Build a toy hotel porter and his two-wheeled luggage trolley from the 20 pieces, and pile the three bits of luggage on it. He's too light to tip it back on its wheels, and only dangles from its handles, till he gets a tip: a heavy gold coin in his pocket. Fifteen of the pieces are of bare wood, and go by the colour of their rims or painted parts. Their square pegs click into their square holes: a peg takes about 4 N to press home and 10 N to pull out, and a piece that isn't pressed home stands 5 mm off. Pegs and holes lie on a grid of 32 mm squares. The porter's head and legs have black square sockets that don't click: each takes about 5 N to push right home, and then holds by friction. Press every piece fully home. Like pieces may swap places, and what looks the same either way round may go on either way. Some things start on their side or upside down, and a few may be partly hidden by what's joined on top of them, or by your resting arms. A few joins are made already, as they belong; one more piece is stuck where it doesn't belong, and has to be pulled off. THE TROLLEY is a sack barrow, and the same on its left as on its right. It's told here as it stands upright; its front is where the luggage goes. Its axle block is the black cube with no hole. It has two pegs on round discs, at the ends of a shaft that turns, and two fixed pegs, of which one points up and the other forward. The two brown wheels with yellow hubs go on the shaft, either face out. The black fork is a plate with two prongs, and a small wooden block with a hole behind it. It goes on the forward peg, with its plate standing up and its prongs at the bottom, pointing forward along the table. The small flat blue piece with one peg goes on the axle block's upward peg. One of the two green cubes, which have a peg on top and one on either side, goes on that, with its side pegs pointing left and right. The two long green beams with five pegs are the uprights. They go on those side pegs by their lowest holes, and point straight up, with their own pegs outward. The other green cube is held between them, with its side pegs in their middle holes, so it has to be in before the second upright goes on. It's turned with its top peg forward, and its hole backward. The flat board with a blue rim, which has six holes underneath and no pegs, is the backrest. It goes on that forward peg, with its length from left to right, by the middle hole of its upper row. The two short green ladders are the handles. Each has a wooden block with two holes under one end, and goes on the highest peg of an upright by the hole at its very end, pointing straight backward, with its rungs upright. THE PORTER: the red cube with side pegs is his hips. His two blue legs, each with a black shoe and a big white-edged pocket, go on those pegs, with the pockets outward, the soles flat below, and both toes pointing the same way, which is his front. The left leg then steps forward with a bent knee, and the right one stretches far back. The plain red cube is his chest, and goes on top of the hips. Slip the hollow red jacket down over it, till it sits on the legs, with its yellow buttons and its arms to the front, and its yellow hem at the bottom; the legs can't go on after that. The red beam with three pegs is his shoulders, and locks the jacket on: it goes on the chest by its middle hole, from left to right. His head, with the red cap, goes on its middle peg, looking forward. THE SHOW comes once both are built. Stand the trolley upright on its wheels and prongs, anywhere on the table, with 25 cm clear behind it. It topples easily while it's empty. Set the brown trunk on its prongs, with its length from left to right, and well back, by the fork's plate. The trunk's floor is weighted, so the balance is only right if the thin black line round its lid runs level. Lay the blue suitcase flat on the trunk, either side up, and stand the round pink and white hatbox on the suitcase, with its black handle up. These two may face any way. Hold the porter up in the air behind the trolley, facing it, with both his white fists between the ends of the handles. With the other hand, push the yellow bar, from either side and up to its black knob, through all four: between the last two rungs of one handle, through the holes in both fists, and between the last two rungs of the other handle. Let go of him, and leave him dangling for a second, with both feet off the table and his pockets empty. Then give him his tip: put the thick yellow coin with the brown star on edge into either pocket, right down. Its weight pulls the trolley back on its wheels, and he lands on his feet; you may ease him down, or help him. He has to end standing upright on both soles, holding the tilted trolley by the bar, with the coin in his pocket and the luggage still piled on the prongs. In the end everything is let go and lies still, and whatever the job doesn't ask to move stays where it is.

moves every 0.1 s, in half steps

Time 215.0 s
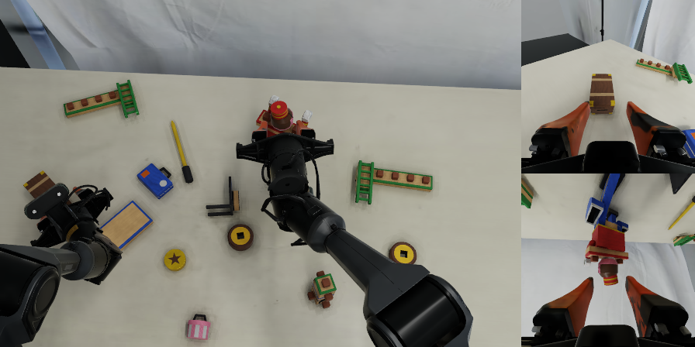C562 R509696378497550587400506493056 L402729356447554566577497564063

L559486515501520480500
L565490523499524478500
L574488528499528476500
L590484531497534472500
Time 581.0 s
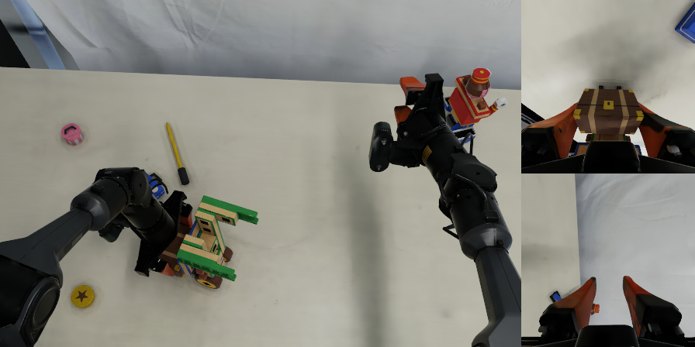C562 R559671376483534592496406534047 L459733331526595485537504593084

L504508500
L502510500
L502510500
hold
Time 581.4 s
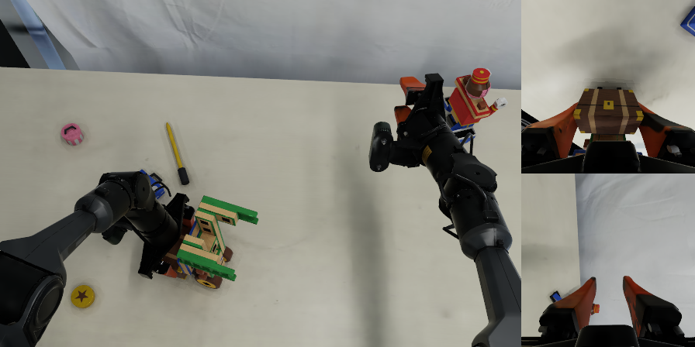C562 R559671376483534592496406534047 L460736331526595486537503593084

hold
L498494500
L496494500
L496494502
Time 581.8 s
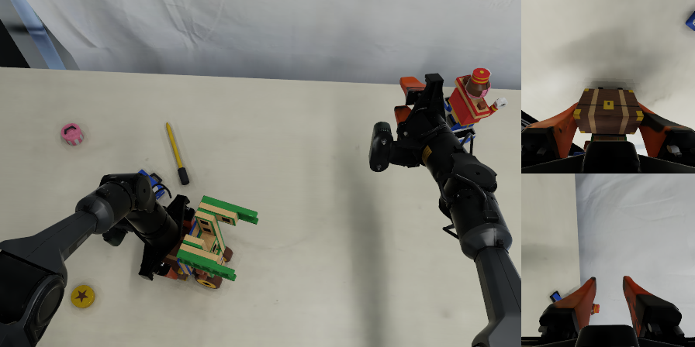C562 R559671376483534592496406534047 L460736330527595486537504593084

L498492502
L500492504
L498492504
L498494502
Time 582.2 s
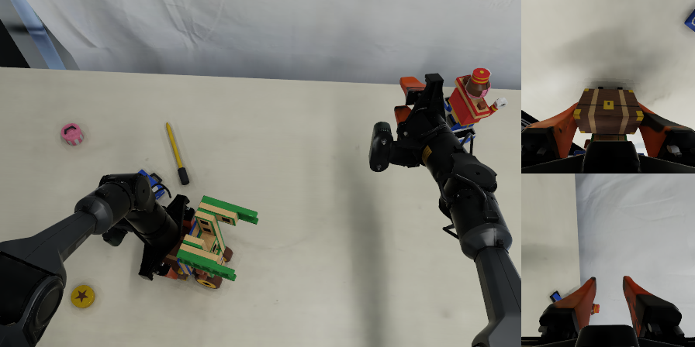C562 R559671376483534592496406534047 L460736330527595486537503593084

L498496502
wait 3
L504504500498500498490
L508508502498500496490
L510512499
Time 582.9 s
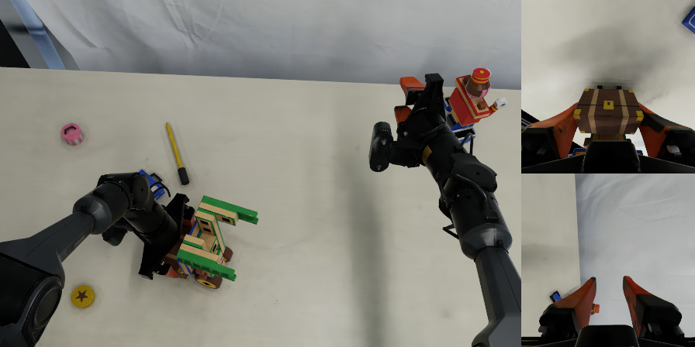C562 R559671376483534592496406534047 L460735331529595487537502593084

L510516499
L506520498
L504520496
L502518496
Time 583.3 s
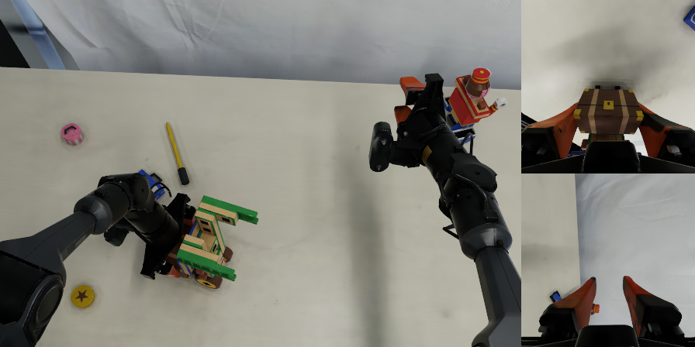C562 R559671376483534592496406534047 L461736331530595488536501593084

L502516496
L502514494496502500516
L502514494496502500516
L502512494496502502513
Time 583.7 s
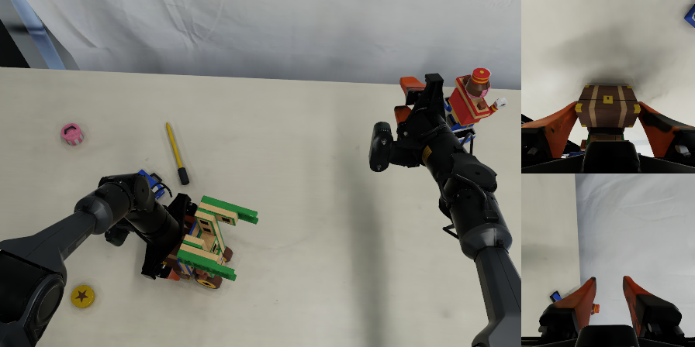C562 R559671376483534592496406534047 L461736331530594488536501593098

L500514494
L500512496
L500510496
L500506498
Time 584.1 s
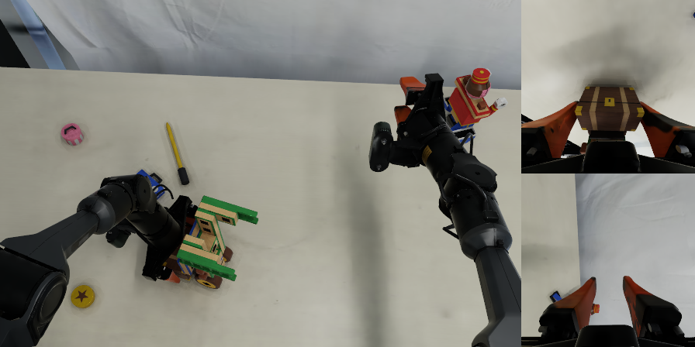C562 R559671376483534592496406534047 L461738331530594486537502593098

hold
hold
hold
hold
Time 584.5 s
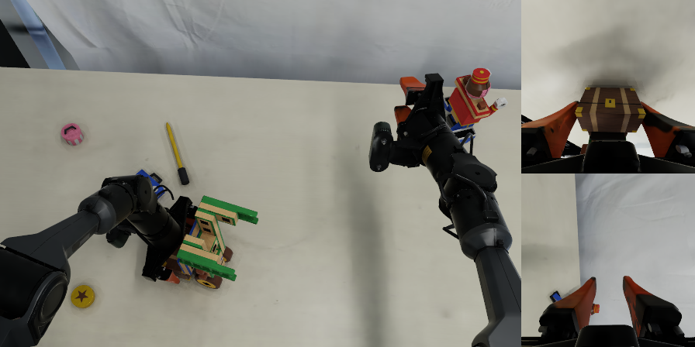C562 R559671376483534592496406534047 L461738331529595486537503593098

hold
L494480504
L486462507
L474428507500500498500
L464400510502502498500
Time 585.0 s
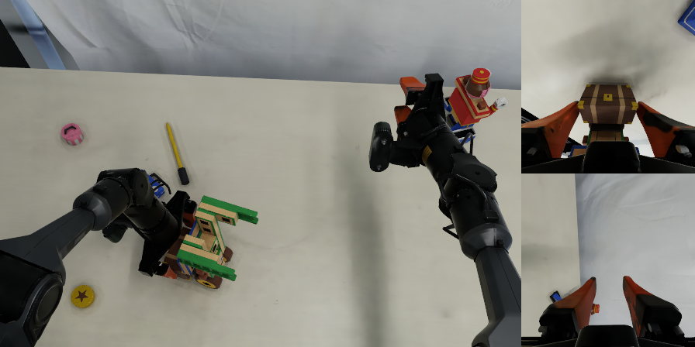C562 R559671376483534592496406534047 L460732332529595486538502593098

L463416518512514493500
L461444522522526491500
L465470526527536489500
L467478526531538488500
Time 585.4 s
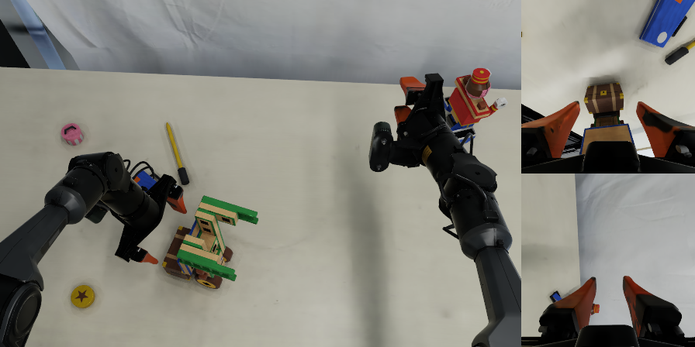C562 R559671376483534592496406534047 L454724336531595491550492586098

L471482528532538490500
L474484529534538492500
L476486529534538494500
L478488529534538494500
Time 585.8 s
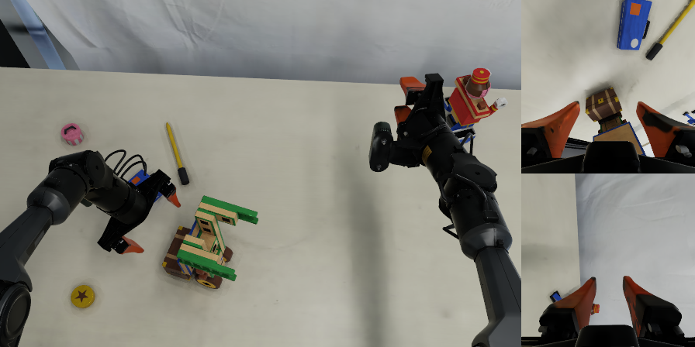C562 R559671376483534592496406534047 L450722341534594499567476571098

L478488529534538496500
L478490529534538496500
L478490529534538498500
L480492529534538500500
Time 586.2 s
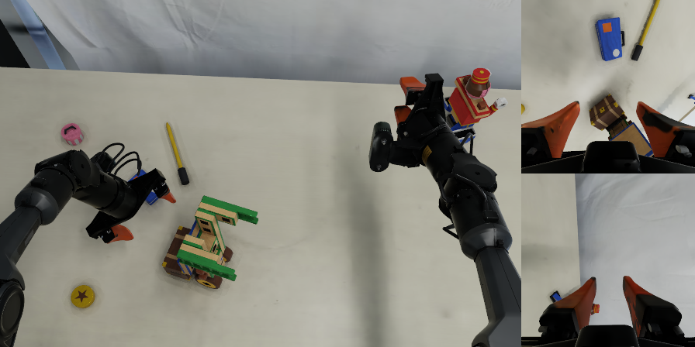C562 R559671376483534592496406534047 L446722346536593507580465550098

L479492527534538502500
L479494527534538504500
L479496527534538506500
L480496529534538506500
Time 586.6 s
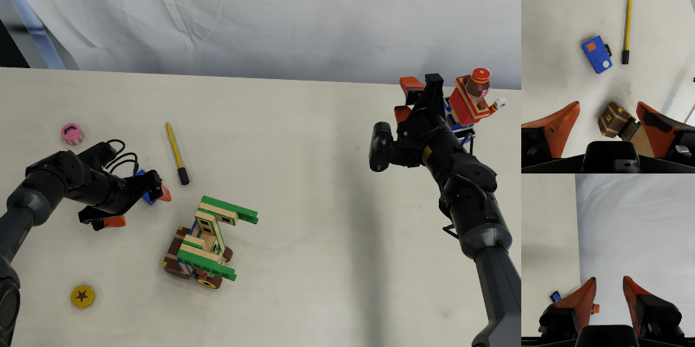C562 R559671376483534592496406534047 L444722350537592515589461524098

L478496529534538508500
L477498527533538510500
L477504525531538512500
L477506525531538512500
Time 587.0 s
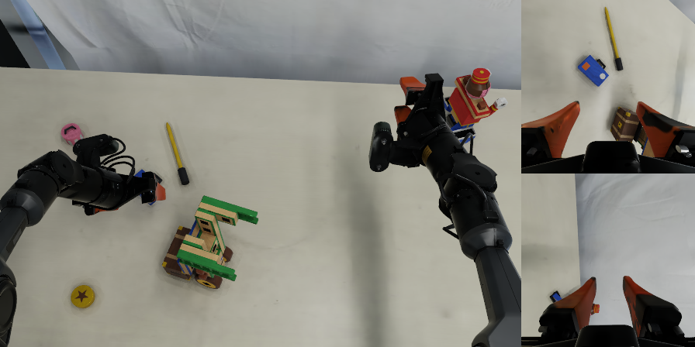C562 R559671376483534592496406534047 L441721355536591523593464496098

L477510525529536512500
L479512525527536513500
L481514525527536515500
L481516525527538517500
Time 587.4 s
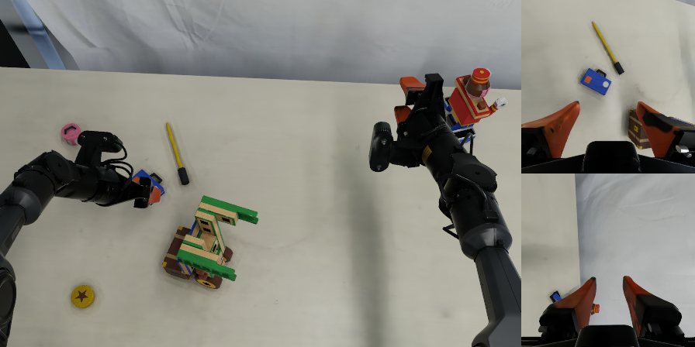C562 R559671376483534592496406534047 L438723358535589529592474470098

L483518525527538517488
L483520525525538517488
L485522523523538519493
L487522523523536519500
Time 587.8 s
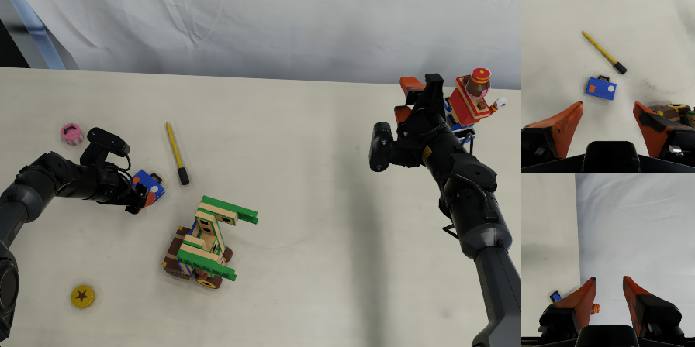C562 R559671376483534592496406534047 L437727361533589532584488447087

L491520525523536519500
L495518524521532515500
L497514518515524511500
L499510516510512505500
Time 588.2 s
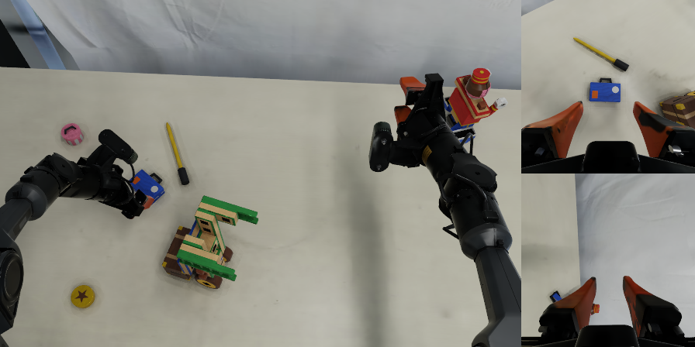C562 R559671376483534592496406534047 L436731364532588534573500432087

L501508514506506504500
L503508516
L505510516504502500500
L505510514
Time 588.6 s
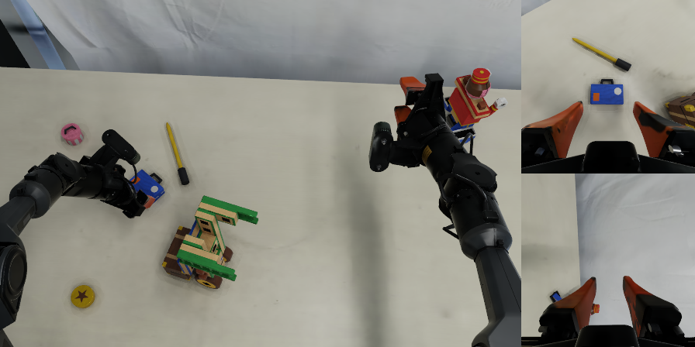C562 R559671376483534592496406534047 L437733365532588534572501431087

L505504510
L502498508
L502496506
L500496506
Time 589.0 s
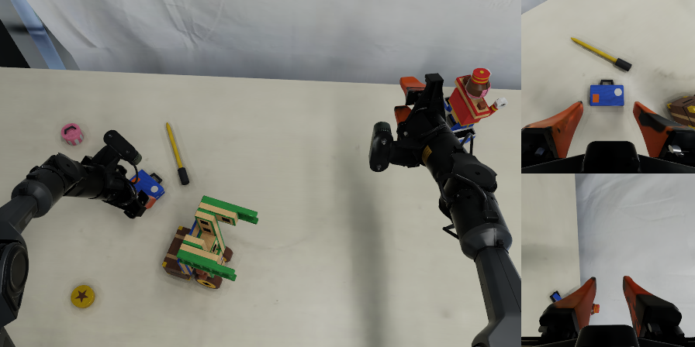C562 R559671376483534592496406534047 L437734365532588534572501430087

L500496506
L500496504
L500498502
hold
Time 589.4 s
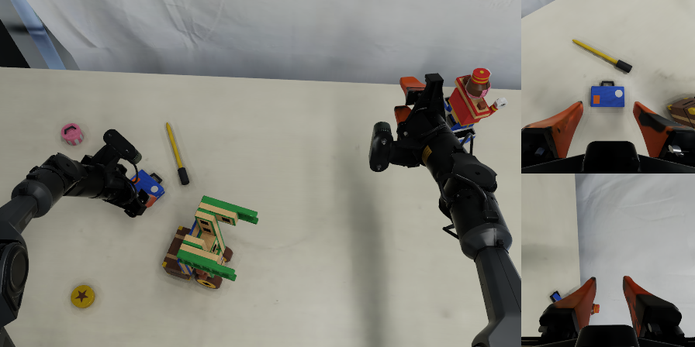C562 R559671376483534592496406534047 L437733366532588535572502431087

hold
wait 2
L504508506502498502500
L509518512
L513528513
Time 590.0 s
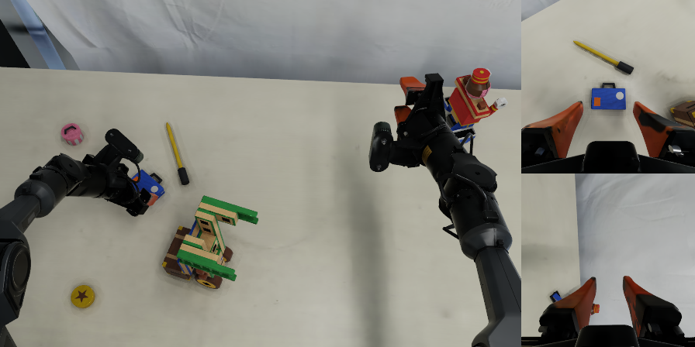C562 R559671376483534592496406534047 L438735367531588537573503431087

L513530511
L511526511
L509520512502498500500
L504512508
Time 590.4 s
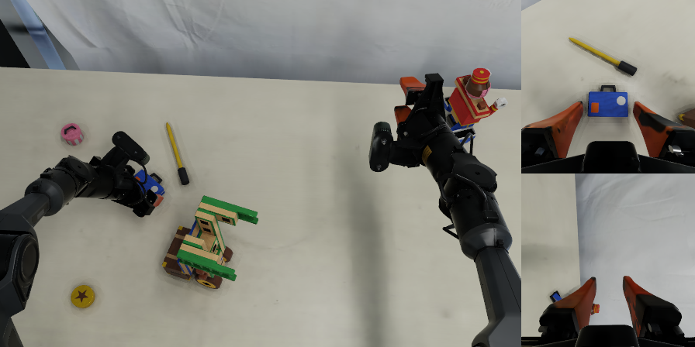C562 R559671376483534592496406534047 L439739369531588537573503432087

L504510508
L506514506
L506518506
L506514506
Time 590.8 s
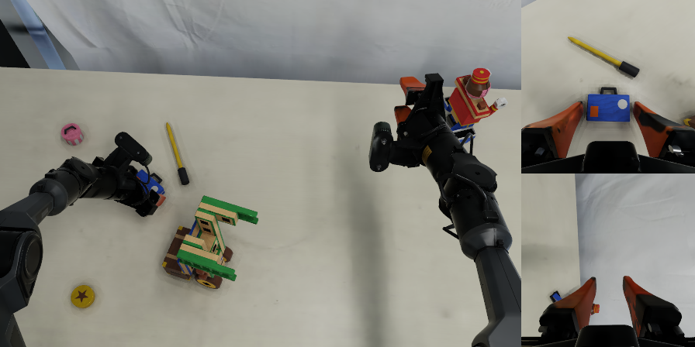C562 R559671376483534592496406534047 L440741370531587538573503432087

L504508506
L504506504
L502504502
hold
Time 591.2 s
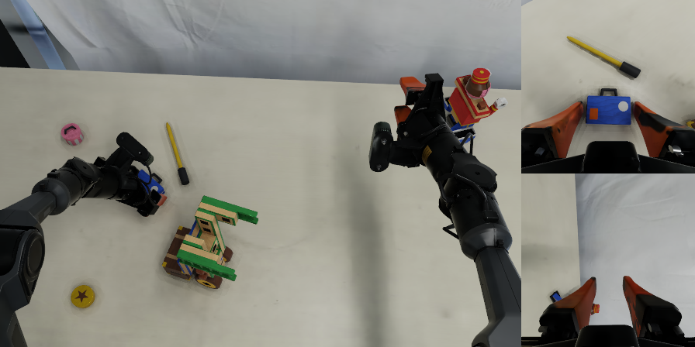C562 R559671376483534592496406534047 L440741370531587538573503432087

hold
hold
L502502500500500500460
L500500502500500500460
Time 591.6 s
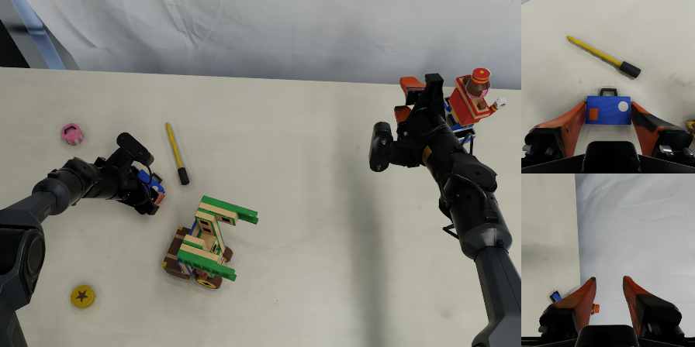C562 R559671376483534592496406534047 L441742370531587538573503432070

L500500502500500500460
L500500500500500500460
L500500500500500500460
L500500500500500500460
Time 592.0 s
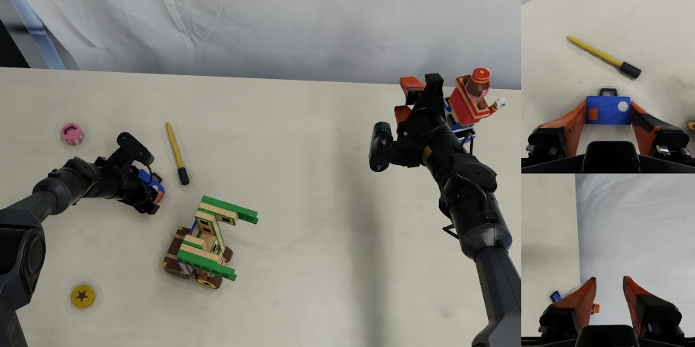C562 R559671376483534592496406534047 L441742370531587538573503432068

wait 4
L500484498
L500466498
L510434491504508500490
L519404487508516500490
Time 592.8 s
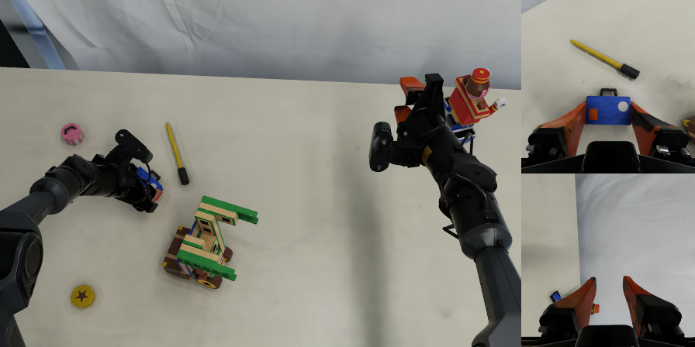C562 R559671376483534592496406534047 L441737370530587538573505432068

L536396468510530499490
L545402451510540499490
L549424433508544500490
L546444419504546500490
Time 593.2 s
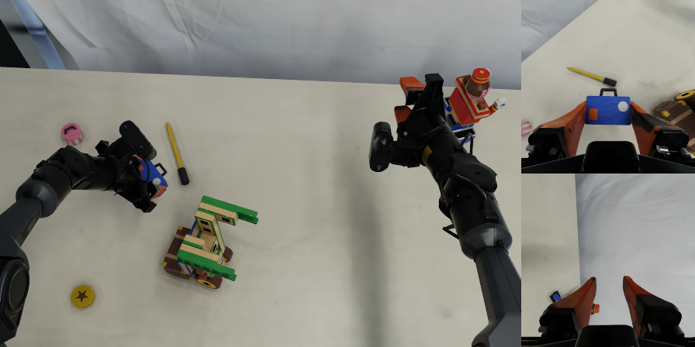C562 R559671376483534592496406534047 L447722364538584538559510419068

L534466430500534500490
L532474426496534500490
L534478420496534498490
L528482428496530498490
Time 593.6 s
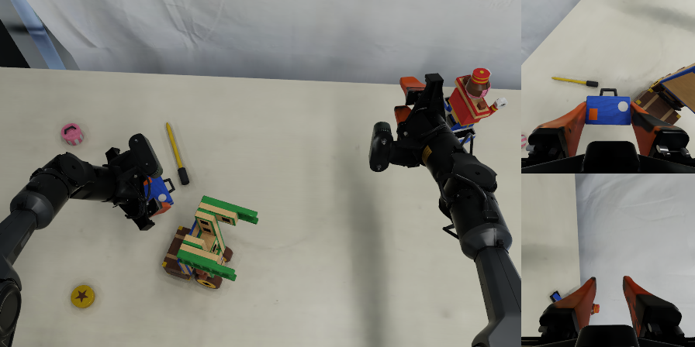C562 R559671376483534592496406534047 L452718354544585530543510410068

L526490421494534498490
L524496417492532498490
L524498419492530496490
L522506427490526497490
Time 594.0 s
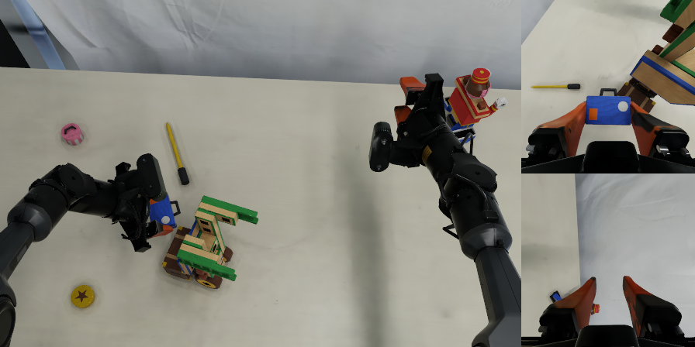C562 R559671376483534592496406534047 L455718343548585520528507404068

L519510439490522497490
L515512447492518496490
L512510453492514496490
L510506461494510496490
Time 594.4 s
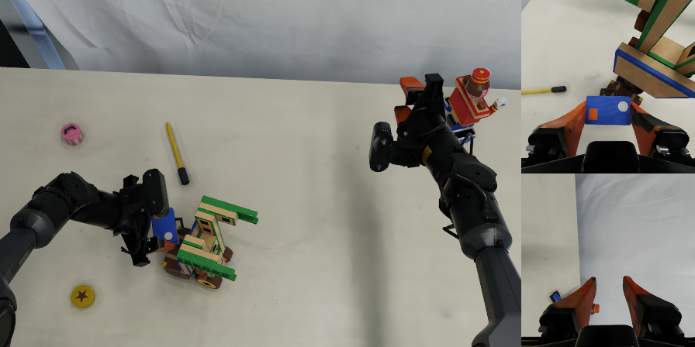C562 R559671376483534592496406534047 L457720337550585513520503402068

L510506469496508498490
L511508475496506498490
L511510479
L507514484
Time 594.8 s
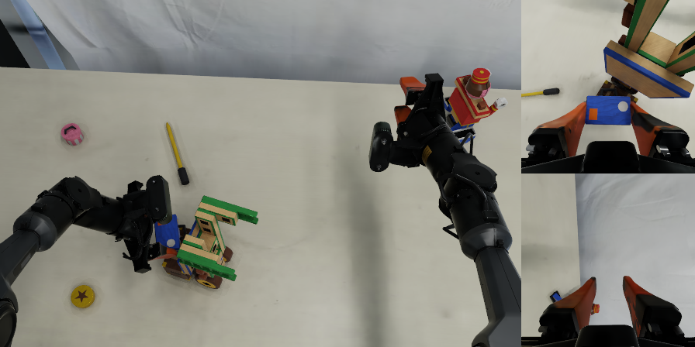C562 R559671376483534592496406534047 L458721334551585511517502401068

L507516486
L505516490
L503512490
L502510492
